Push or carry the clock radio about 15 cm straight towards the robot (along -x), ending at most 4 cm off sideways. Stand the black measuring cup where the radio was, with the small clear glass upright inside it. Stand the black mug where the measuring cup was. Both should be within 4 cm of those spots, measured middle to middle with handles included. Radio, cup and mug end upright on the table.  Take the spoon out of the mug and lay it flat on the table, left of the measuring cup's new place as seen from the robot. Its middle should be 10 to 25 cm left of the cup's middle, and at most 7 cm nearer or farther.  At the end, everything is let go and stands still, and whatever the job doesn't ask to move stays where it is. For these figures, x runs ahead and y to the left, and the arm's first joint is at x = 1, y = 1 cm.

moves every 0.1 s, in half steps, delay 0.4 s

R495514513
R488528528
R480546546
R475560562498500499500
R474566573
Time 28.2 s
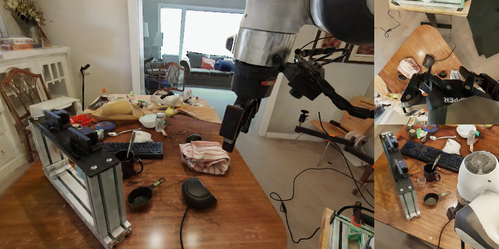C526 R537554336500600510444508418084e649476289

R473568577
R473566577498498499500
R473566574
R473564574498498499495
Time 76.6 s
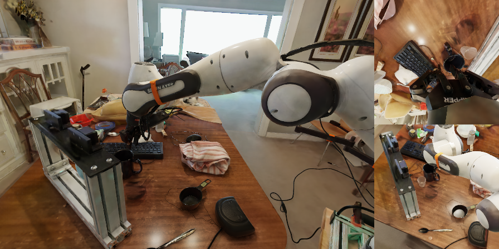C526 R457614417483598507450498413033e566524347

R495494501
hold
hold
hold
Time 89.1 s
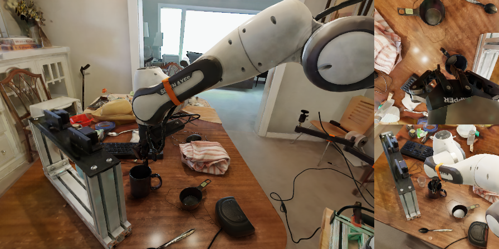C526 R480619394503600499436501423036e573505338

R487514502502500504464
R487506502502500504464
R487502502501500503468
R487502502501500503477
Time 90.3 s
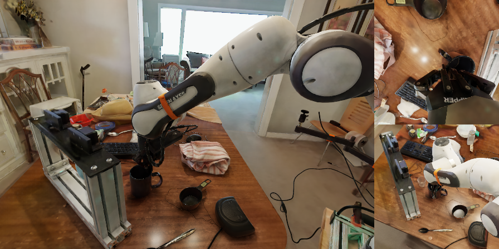C526 R479626394502600500436501423007e570508339

R505488496
R507472495
R510454494
R513438494
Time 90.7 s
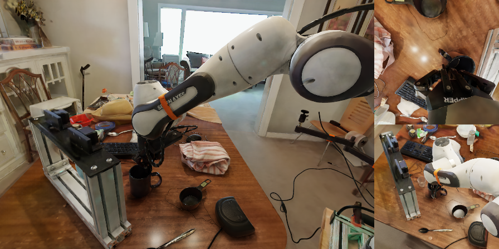C526 R478627394501600500436500423007e570509339

R513438494
R515440495
R517446494
R518450492
R517456494
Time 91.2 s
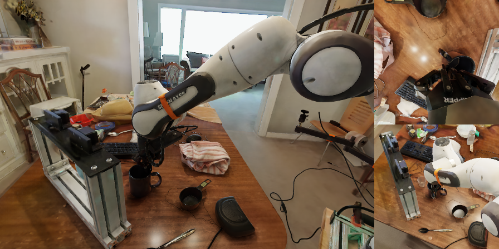C526 R478626394500600500436500423007e571508339

R514464496
R508478498
R504494500
R501504503
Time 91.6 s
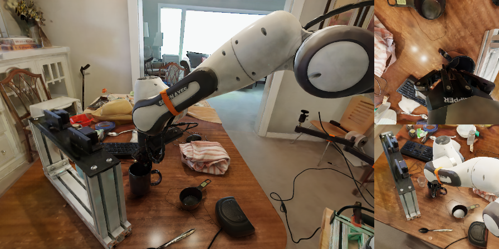C526 R479622394500600499436500423007e572506338

R498510503
R495508504
R493506505
R491504507
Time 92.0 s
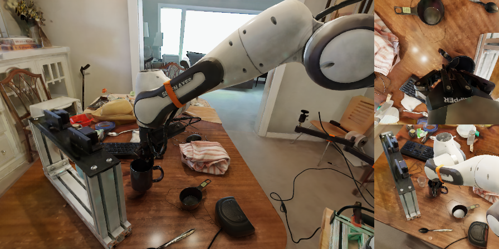C526 R481618393501600499436500423007e574503337

R491504507
R490504506
R490504506
R490504506
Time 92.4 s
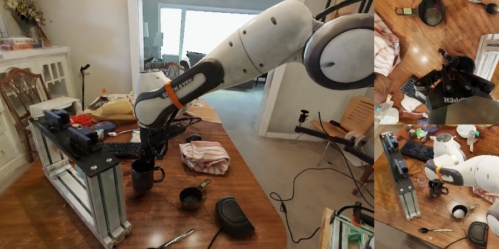C526 R481618393501600499436500423007e574503337

R490502506
R493502505
R494500503
R497500501
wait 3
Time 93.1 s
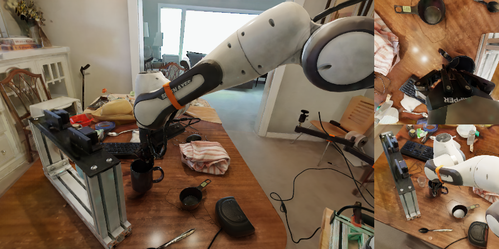C526 R480619393501600500436500423007e574504337

hold
R511498485
R520498470
R533502452
R543502439
R545498443
R544502452
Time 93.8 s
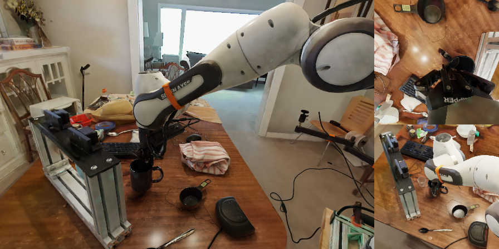C526 R480619393501600500436500423007e573504337

R541506461
R539512469
R533508475
R527508481
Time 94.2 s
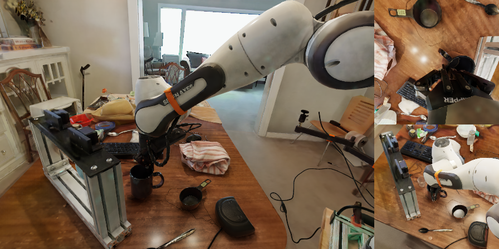C526 R482622387501600500436500423007e574502336

R523506484
R521506487
R519504488
R519506488
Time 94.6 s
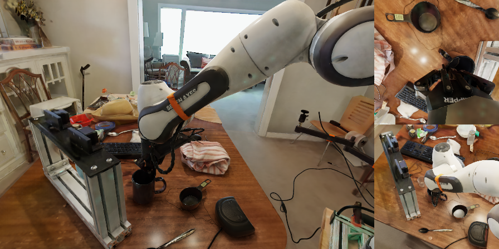C526 R484625385501600500436500423007e575501335

R516510489
R515508490
R515508490
R515508490
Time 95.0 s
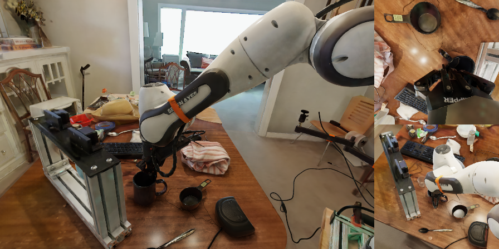C526 R485626385501600500436500423007e575501335

R515508490501500498521
R515508490501500498521
R515508490499500497519
R515508490499500497510
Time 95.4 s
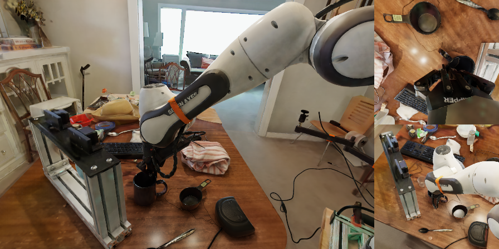C526 R485627384500600500436500423007e575501335

R513504494
R509500496
R507496500
R504494500
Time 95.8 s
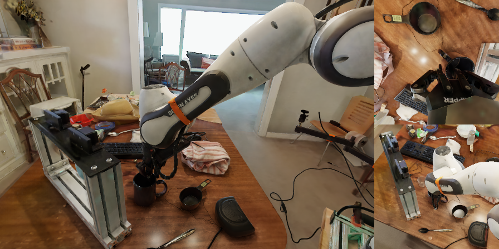C526 R485627384501600500436500423028e575501335

R503494502
R503496502
hold
hold
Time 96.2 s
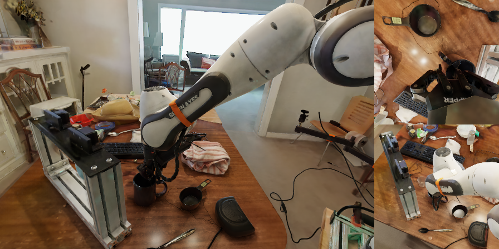C526 R486628383501600499436500423028e575501334

hold
hold
hold
hold
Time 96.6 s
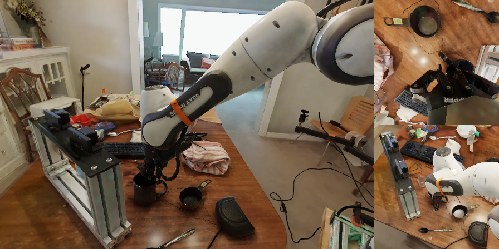C526 R487627383501600500436500423028e575500334

hold
R497478501
R497456501
R486428504499496502500
R477408503499492502500
R455428506500478507512
R434454510502464513512
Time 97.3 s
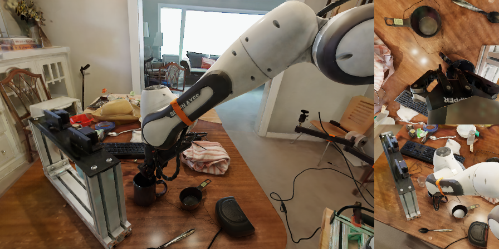C526 R486626383501600500436501423028e576499334

R424488511501452514516
R418510513502446517507
R413522518502444520513
R412528523501444522506
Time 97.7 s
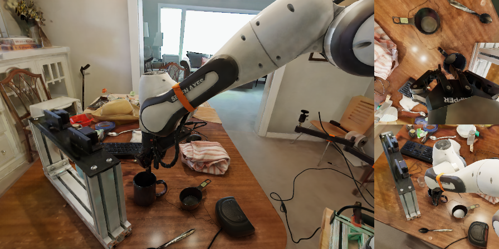C526 R482615384497600502441500419040e578497333

R411528525500444523511
R411526525500444523506
R407522524500446523511
R405520523499446525507
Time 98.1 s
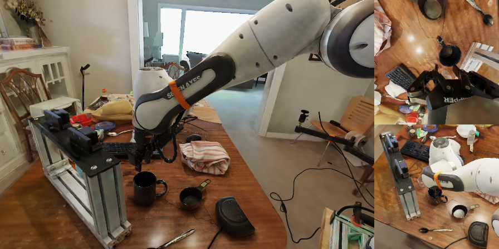C526 R473614384489599503464499407054e577499335

R422516519498460520500
R426516519496466519508
R430514517497470517508
R430512517497472517505
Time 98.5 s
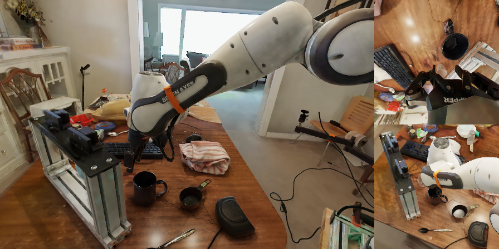C526 R464617386480598501490499401067e575504339

R435512515495476516500
R444512516495480513500
R451512516495484513505
R456510516496486511505
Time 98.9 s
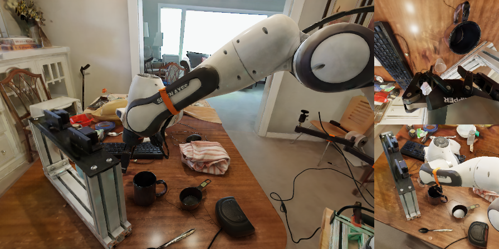C526 R457618388475597499505500400075e573509343

R457508514494488510500
R457508514494488510500
R458508512494488510500
R465508512493490508500
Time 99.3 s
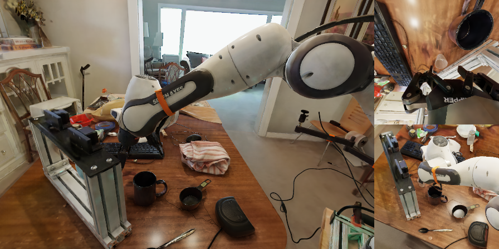C526 R453619388472596497512501401080e571513345

R472508512493494508500
R478506510493494505500
R482504508493496505500
R482504508493496505500
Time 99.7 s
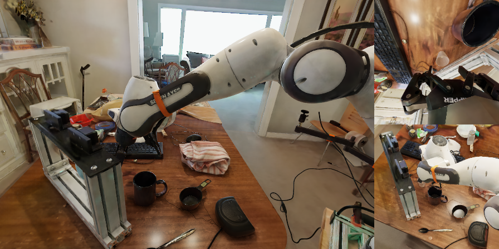C526 R449619389470595497516502401080e570515346

R484504507493496505500
R486502508493496505500
R489500507495498504500
R491498504
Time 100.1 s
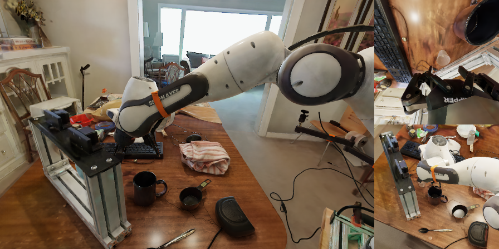C526 R448619389469595496517502401080e570517347

R494498499
R497498494
R500498493
R502498497
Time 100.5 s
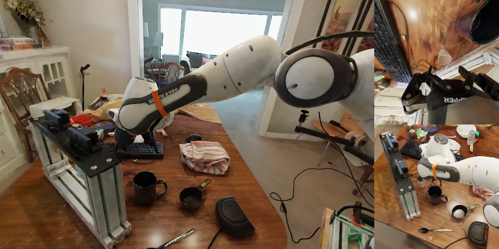C526 R447620391468594493518499402080e569519348

hold
R503498499
R504498500
R504498500
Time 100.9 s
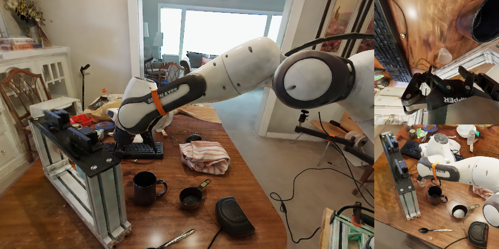C526 R446620390467594493519499402080e569520348

R504498500
R504500500
R502518501
R499538502
R497560501
R495578501
R491574504
R487562506
R485546510
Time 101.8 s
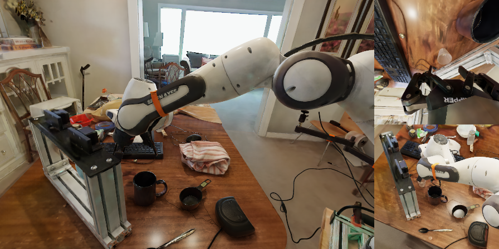C526 R446623390468595492519498402080e568521348

R484534511
R484520511504500505460
R484514511504500505460
R484508511504500505460
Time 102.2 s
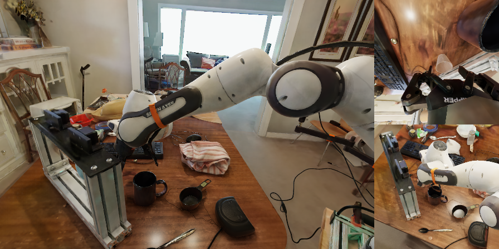C526 R447632388469595492518497402080e567525349

R487508511504500505463
R487508511502500504472
R488508509502500504476
R489508507503498502476
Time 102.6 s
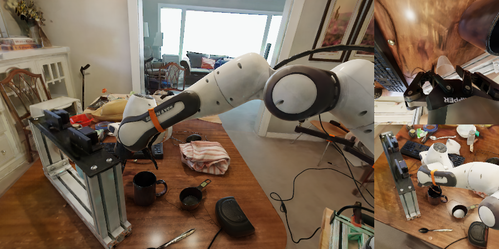C526 R447634389469595492518497402058e566526349

R491508507503498502476
R495508504
R501508503
R503508502
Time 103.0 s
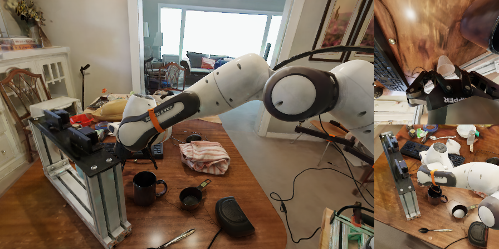C526 R446634389468594492518498402054e566527349

R504508500
R504494500
R504478500
R503454502
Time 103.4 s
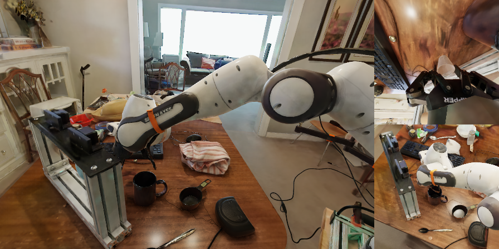C526 R445634390467594493519499402054e566527349

R503428502
R504414500
R508408498
R513424494
R517444491
R518462490496502495490
R519472491496502495490
R519474491496502495490
